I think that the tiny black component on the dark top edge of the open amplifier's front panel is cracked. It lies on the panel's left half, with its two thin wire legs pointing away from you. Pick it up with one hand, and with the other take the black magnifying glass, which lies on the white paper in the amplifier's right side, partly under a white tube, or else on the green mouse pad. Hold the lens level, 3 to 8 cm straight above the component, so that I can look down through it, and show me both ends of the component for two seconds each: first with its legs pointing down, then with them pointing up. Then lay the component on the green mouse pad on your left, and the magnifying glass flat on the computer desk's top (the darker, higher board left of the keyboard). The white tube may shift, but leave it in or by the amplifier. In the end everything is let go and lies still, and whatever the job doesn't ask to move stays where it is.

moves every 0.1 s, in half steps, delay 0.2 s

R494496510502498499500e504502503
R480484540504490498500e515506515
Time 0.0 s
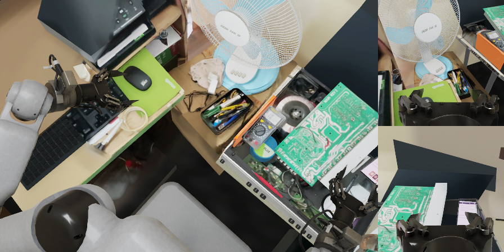C575 R620753283553529580583502444088e522747155 L460754346572561534541501409088e379710233

R457466581506478495500e530512532
R433446618509468491500e544514549
R408430643511458487500e558516562
R380414658514450484500e570512574
R354408660511442478500e580506584
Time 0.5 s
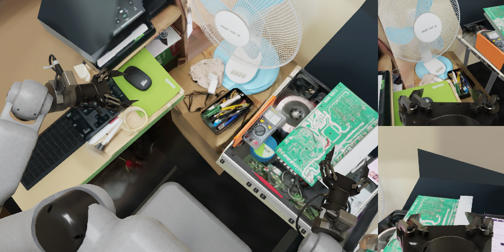C575 R609744301539523589592500460088e529748162 L460754346572561534541501409088e379710233

R328406654508436473500e589498596
R312410637506434465500e595486604
R300426614501432459500e600474608
R300450587496430454500e603458611
R314476559493432447500e602444609
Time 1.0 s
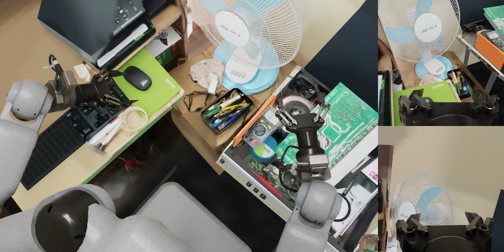C575 R565721339488512599597478514088e550748185 L460754346572561534541501409088e379710233

R341510534487438441500e598430605
R375536511482442435500e593416600
R419558495478450432500e587406592
R468570485475458432500e579398581
R512576480474466433500e569394572
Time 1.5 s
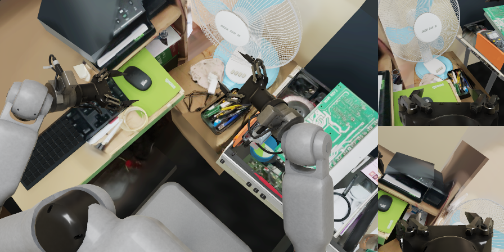C575 R522721349448541575551444565088e574731211 L460754346572561534541501409088e379710233

R552568479474474433500e561392561
R581556478475482436500e550398548
R597540478477488444500e540406538
R601526481481494451500e530416527
R594514485485498458500e522430520
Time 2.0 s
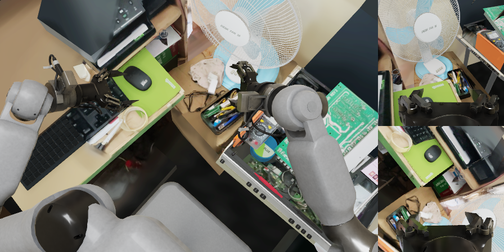C575 R528738343468582548498449586088e589706228 L460754346572561534541501409088e379710233

R573506489489500470500e515448515
R546500494493500483500e508470507
R521500498496500493500e504488503
R509500500
hold
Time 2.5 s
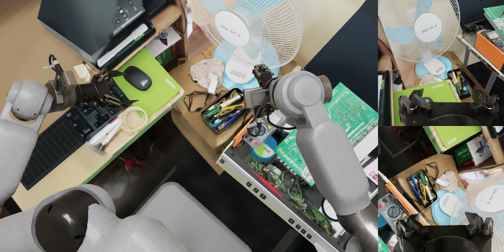C575 R545741340490592538483461590088e594693232 L460754346572561534541501409088e379710233

hold
hold
R505502502501500497500e504498498
R519502501504496491500e509486495
R538502503506492481500e521472489
R561502500508490473500e529456482
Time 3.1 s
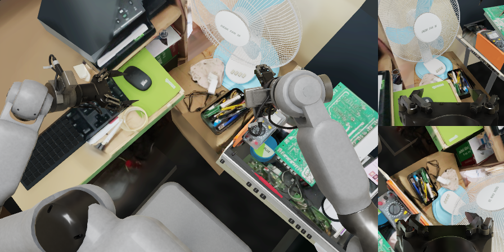C575 R546742340492592538482461590088e594691232 L460754346572561534541501409088e379710233

R575504497511484465500e536442474
R591506488508480460500e541430467
R600506479507478458500e540420461
R610508469505476459500e540414452
R618514449499474460500e537410442
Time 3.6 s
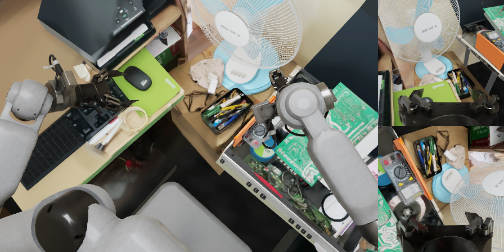C575 R564743339512588546459463583088e602678226 L460754346572561534541501409088e379710233

R620516432496476462500e532408436
R620520414491476466500e526408430
R615526397487478471500e519412424
R608530383484482479500e515418420
R593534368482484487500e508426417
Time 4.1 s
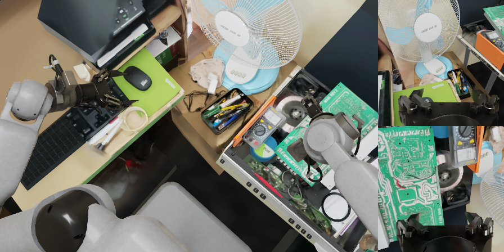C575 R594748324530582549432483571088e610655211 L460754346572561534541501409088e379710233

R580534361480486492500e503434415
R560534360481490499500e498446420
R541534363484494504500e496454423
R525532372485496506500e493464431
R509528389487496509500e493474440
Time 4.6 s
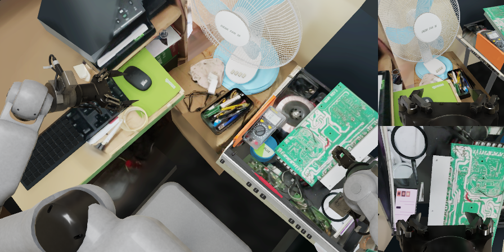C575 R615757290531586540422499563088e611639191 L460754346572561534541501409088e379710233

R499522412489498510500e493482452
R498516436493500508500e495488464
R494510463e498494479
R496504484e499498489
R496502497
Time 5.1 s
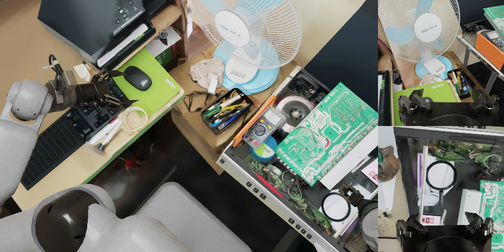C575 R617763267524592532421500561088e610633178 L460754346572561534541501409088e379710233

hold
hold
hold
R499514503501500502460
R502528504502500504460
R505546506502502504460
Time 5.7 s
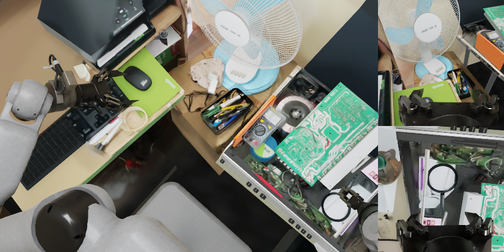C575 R617763266524592532421500561083e610633178 L460754346572561534541501409088e379710233

R506556511502502504465
R507560512502500504477
R510558515501500502488
R514556518
R513554520
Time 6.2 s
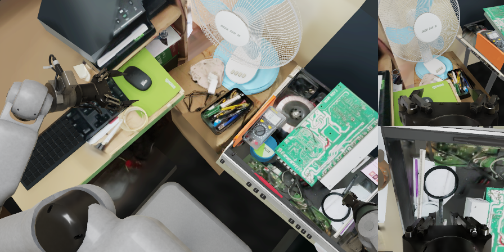C575 R618776268521592533421496561026e612639184 L460754346572561534541501409088e379710233

R514548518
R510542515
R509532513
R506526511
R505516509
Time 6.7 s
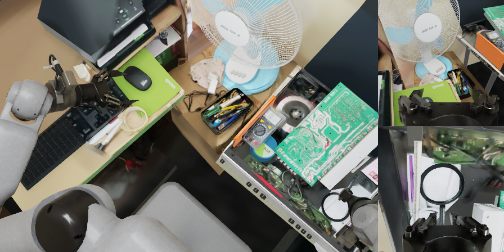C575 R621788272521592533421496561025e613647192 L460754346572561534541501409088e379710233

R502512508
R501504506500500500476
R499502503500500500476
R499500503500500500485
R499500503500500500489
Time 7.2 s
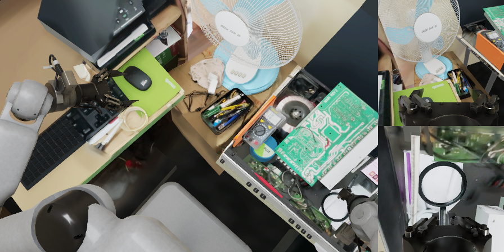C575 R622791274521592533421496561014e613649195 L460754346572561534541501409088e379710233

R499500503500500500489
R498500501500500500489
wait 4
R495494498 L511500494500504500500
R489488497 L521498489499508498500
R483480493 L543496475501516497495
R478478489 L558496469500522496495
R474470489 L573496459500526496491e486488539
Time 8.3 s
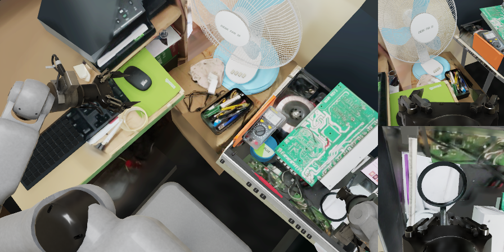C575 R620790274521592533421496561012e613648194 L463754344574560531538501407088e378710234

R471464488 L581494455500530496493e487488548
R477446490 L584496449498532496491
R479434491501496502490 L586494453499532494494
R481416499501490502490 L588492452499532494491
R481410499500486500490 L586494453497532495493
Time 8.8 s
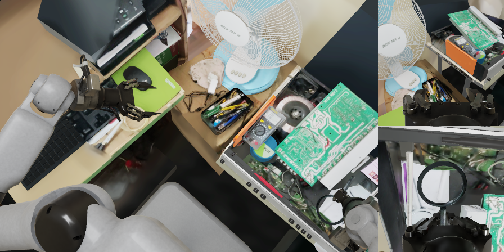C575 R614780271521592533421496561012e612642189 L481753334581557511514499401076e376708245

R469420510502474499490 L586494453499532494491
R453438513501462502490 L584496454499532494494
R439458516499454503490 L585496451500532496491
R434470521499448503490 L583496452500532496493
R426476523499444503490 L585494451499532494491
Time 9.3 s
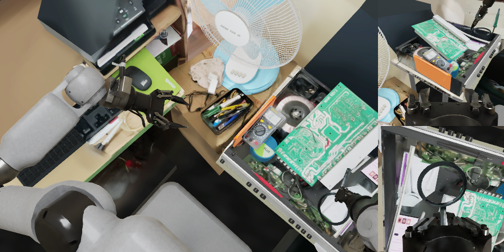C575 R605761273511592537408495540012e609631181 L503752321584553487486498401064e378710263

R429474524499444503490 L584496454497530495494
R430478521499444503490 L584494454500532496491
R435482518501446502490 L584494454500532496494
R436490511501446502490 L583494456499532494491
R435492509499444503490e485478549 L585494455499530494494
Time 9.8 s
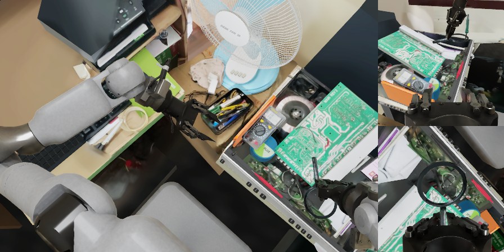C575 R586756278489592537401492489012e607626185 L524751308579549464459499409051e388714284

R436496507499446503490e484478556 L582494459499528494491
R442498506498448501490 L577492462499528494494
R452498503498456501490 L564494471500522496493
R455498505501462502490 L553494477501518497500e563506542
R470498502500474500490 L535498481499514498500e539494536
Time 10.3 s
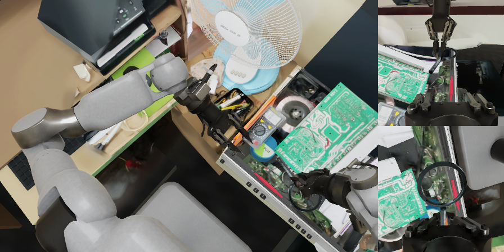C575 R569754279471592526418490443012e604622197 L543749297569545444437500422039e408723298

R480498501500482500490 L526500489499510498500
R492498502500490500490 L512502493
L505500497
hold
hold
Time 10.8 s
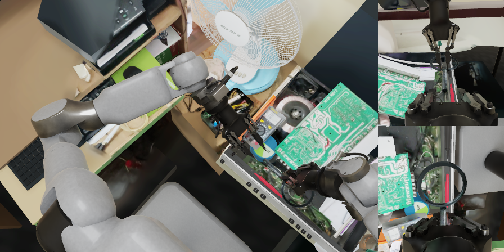C575 R563754280466592520430490429012e602621203 L550749293565544438430501428036e418724304

hold
L508504494
L517510489502502504500
L524512481
L527512479
L523514479e512496510
L519512481e508494511
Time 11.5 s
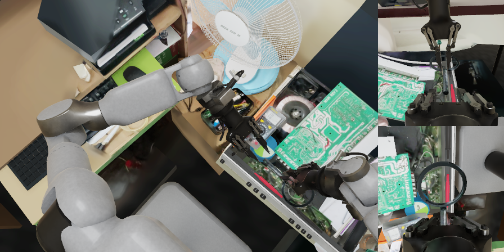C575 R564754280466592520430490429012e602621203 L554751291564546438430501429036e421725305

L510510488
L509508491
L505504497500500500464
L502502499498500501464
L501500502500500500476
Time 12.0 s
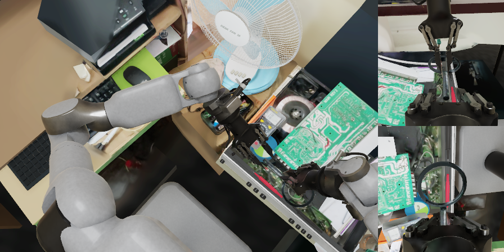C575 R564754280466592520430490429012e602621203 L557753287563546438430501429030e423725305

L502500499500500500489
L500500500500500500489
L500500500500500500489
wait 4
R500500500500500500520
R500500500500500500520
R500500500500500500517
R500500500500500500505
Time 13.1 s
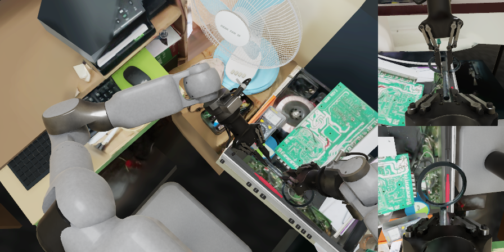C575 R564754280466592520430490429020e602621203 L557753287563546437430500429012e423725305

hold
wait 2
R507480496
R516460492 L501498502
R519448492500508500500 L487496518500492500490
R512446493497514499500 L474494532500484500490
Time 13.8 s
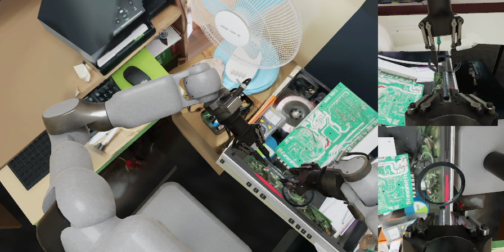C575 R564751279466592520431489429031e601620202 L557753287563546437430500429012e422725305

R492462502496526500500 L447494559500472500490
R477480512495540498500 L432488576500462500490
R464494512490546498500 L419490590501458502490
R456498514490550498500 L416486589500458500490
R452502516490550498500e461464550 L411488589502458499490
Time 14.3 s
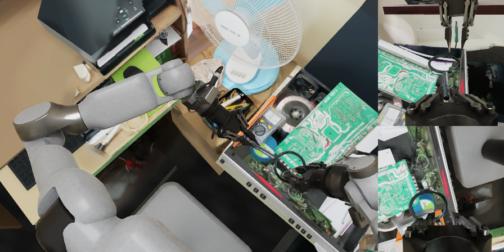C575 R564742280472593524414487450031e599615197 L547751302576545454448500415012e406719300

R452506512488550499500e448454564 L410488586503458501490
R463504515488550495500 L400486573501466502490e423454430
R461506516489552497500 L394482560500472500490e434464422
R459512521489550497500 L388480554500476500490
R462522522489550497500 L383480548501480502490
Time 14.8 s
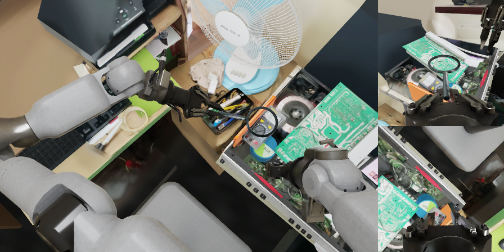C575 R551743286487596525401486504031e590609211 L522747326588545485483501401012e382706283

R464532526491552496500e489534569 L383478548500482500490
R467540527489552497500e506558567 L384478550500480500490
R460544528489552501500 L381480553500480500490
R462544531490552498500 L380478552500480500490
R466544529490552498495e500576565 L383480552501480502490
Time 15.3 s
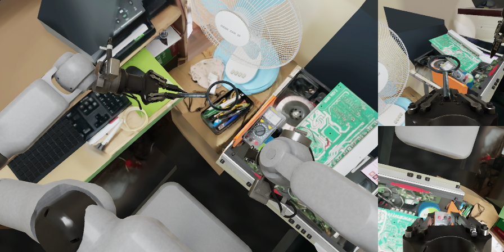C575 R542751292500598518415491552031e584615228 L493741338589545500499501400012e373701264

R467542531492550497495e514592556 L386480551503480501490
R468538526492546502495 L402480545502482499490
R469530523494538501500 L414484538500486500490
R482520518495526498500e506560524 L440488527500490500490
R486514512497516499500e518562513 L457492521500492500490
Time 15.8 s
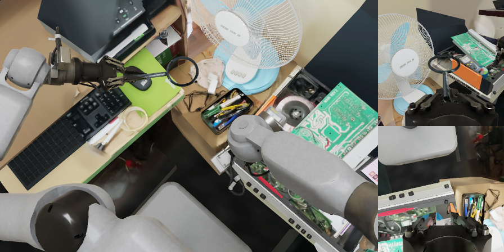C575 R535761298507599509442497581026e582630242 L469737348589545512513501401012e372700253

R492508506499510503500 L479496507
R497502504 L492498502
hold
hold
hold
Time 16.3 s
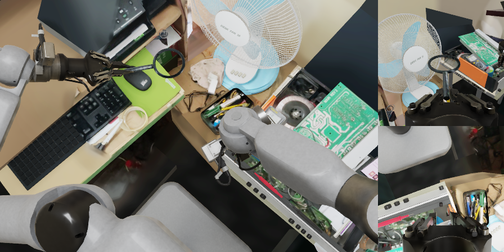C575 R532763301508599506451499587025e583639246 L462736351588545516518501402012e371699251

R502512499501500497500
R504524500502500495500
R502540499503500494500e509550509
R502546499505498493500e514566509
R496544493503500496500
R497534495
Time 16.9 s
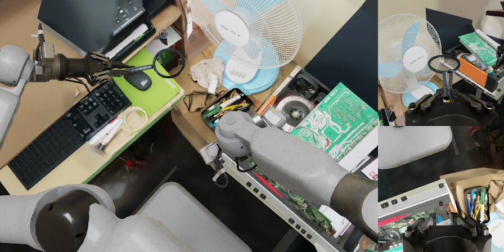C575 R533769301513599509450499587025e583644247 L462736351588545516518501402012e371699251

R499528498e509546500
R502524499e514552497
R497516499
R498510501
R501504502501500497475e507524496
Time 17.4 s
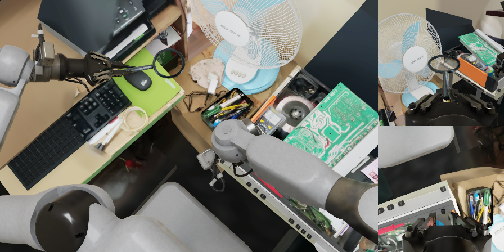C575 R533777301514599509450499587025e586655247 L462736351588545516518501402012e371699251

R500502500499500498475e507522496
R496500497498500501485
R500500500500500500494
R500500500500500500494
R500500500500500500494
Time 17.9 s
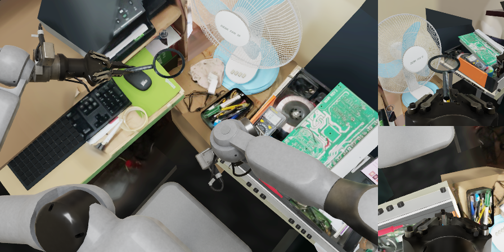C575 R533777301515598509450499587007e587659247 L462736351588545516518501402012e371699251

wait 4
R500486500
R499472503 L498498501
R489458508502506508494e523508479
R478452509504510516494e533518469 L497498499
R461456511507520530494 L497498499499500503490
R446460513508526541494 L497498499
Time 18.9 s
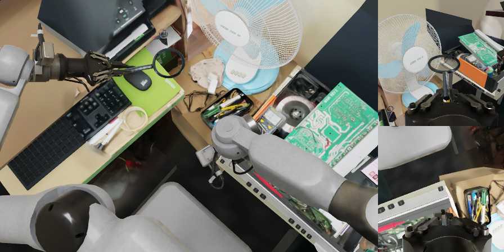C575 R531771302512599510452497588007e589659244 L462735351588545516518501402012e371699251

R441464522508528545494 L499498498
R435466527509530547494 L499498498
R431470550511534546494 Le496486505
R428478565513534545494 Le494486505
R425482585516536544494
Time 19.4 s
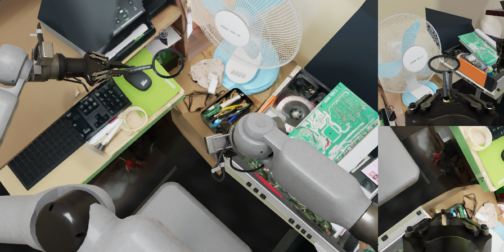C575 R517761308478596519480477595007e599671233 L461735351588546516518501402012e371699250

R425486594514538544494
R423488595514536544494
R427490593513536543494
R436492581513534545494
R445490572513532547494e459586483
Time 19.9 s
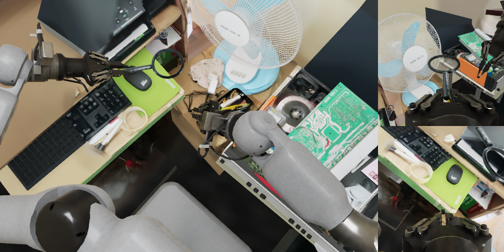C575 R498755331452577543524464590007e595694229 L461735351587546516518501402012e370697250

R458494563512530548494e462580475
R460494557513528547494
R468496551513528550494
R473494543514526552494
R488490533515524551494
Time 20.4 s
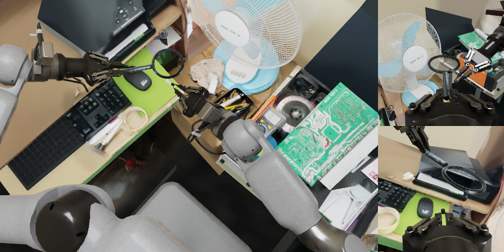C575 R487752349441545567561472574007e583717224 L461735351587546516518501402012e370697251

R495492521514520549494e456552467
R501494515511516542494e465536476
R501494511510512536494
R501494506507510526494
R503500505505508518494
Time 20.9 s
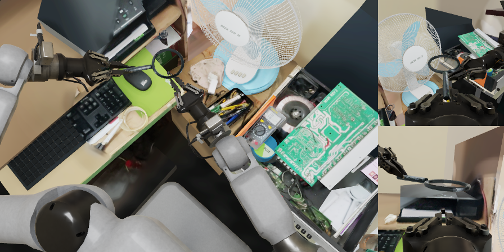C575 R485748355442509581581494559007e571732216 L461735351587546516518501402012e370697251

R500496504503504510494 Le497492504
Re503496505 Le496492505
Re508492507
hold
hold
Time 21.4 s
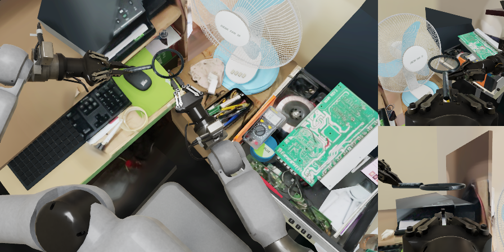C575 R485747356445500584584502555007e567735214 L461735351587546516517501402012e370696251

hold
hold
hold
hold
hold
hold
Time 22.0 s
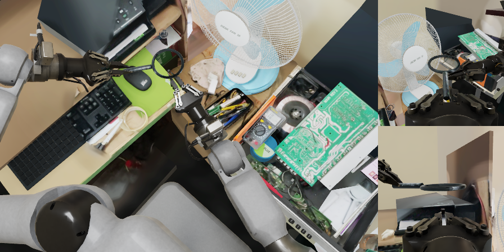C575 R485747356445500584584501555007e568735214 L461735351587546516518501402012e370696251

hold
hold
hold
hold
hold
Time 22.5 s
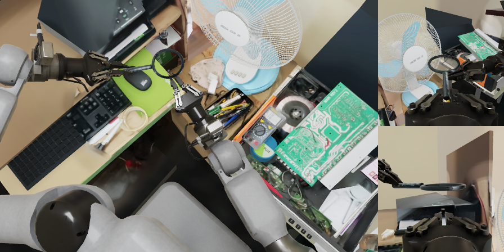C575 R485747356445501584584501555007e568735214 L461735351587546516518501402012e370696251

hold
hold
hold
hold
hold
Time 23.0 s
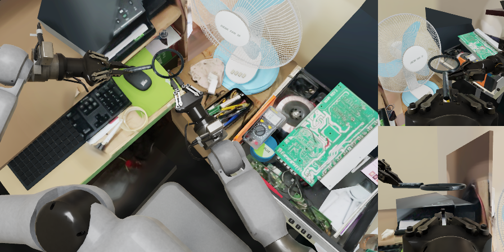C575 R485747356445501584584501555007e568735214 L461735351587546516518501402012e370696251

hold
hold
hold
hold
hold
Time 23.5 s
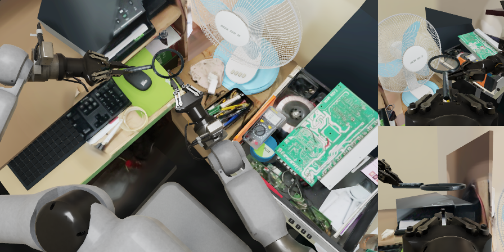C575 R485747356445500584584501555007e568735214 L461735351587546516518501402012e370696251

hold
hold
R500500500513500482494
R500500500523500463494
R500502500538498439494
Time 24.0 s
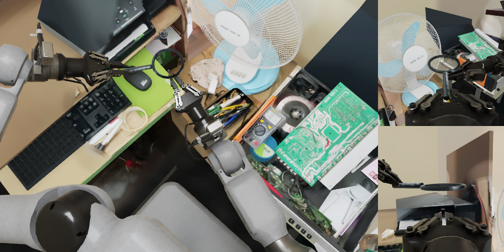C575 R485747356445500584584495555007e569733215 L461735351587546516518501402012e370696251

R497498499550498424494
R497500499553500420494
R499502498552500418494e536450538
R499502498554498418494e535446540
R497498499554498418494
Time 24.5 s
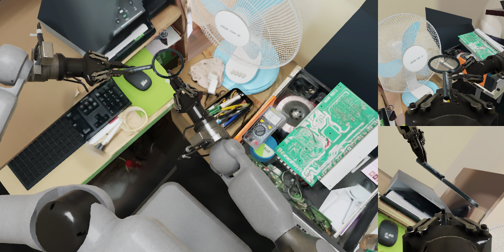C575 R484747356446500584561431539007e575727221 L461735351587546516518501402012e370696251

R497502499552500418494
R493496499554498418494
R490496498554498418494
R490496498554498418494
R489498497554498418494
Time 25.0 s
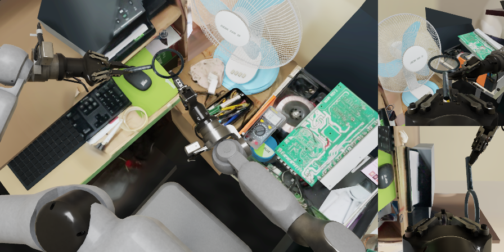C575 R485748356446500584490401494007e581714230 L461735351587546516518501402012e370696251

R492496497554498418495e502458533
R491498496552498418495e498460530
R495498498553500420495
R490496498548498428495
R489498497541496436495e491468525
